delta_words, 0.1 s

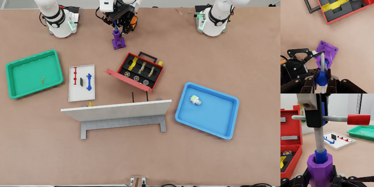R -162 953 738, -47 29 -83, -87 0 49, 45. L -165 849 737, -1 100 0, -75 -1 -66, 21. Camera 1043, -1 94 33, 100 1 0

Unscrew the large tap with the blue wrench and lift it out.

R close 40 L right 2 up 1 tipaway 0 close 21
